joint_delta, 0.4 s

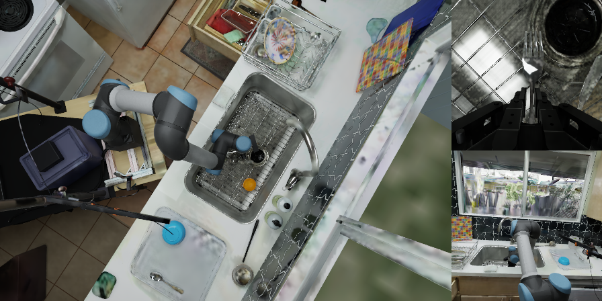R joints -214 -32 97 -154 -90 -35, 599 -237 50, 0 0 -100, 2 -100 0, 11. Camera 474 -352 1576, 3 9 -100, 96 -26 0

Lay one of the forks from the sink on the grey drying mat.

R500486506508499501489
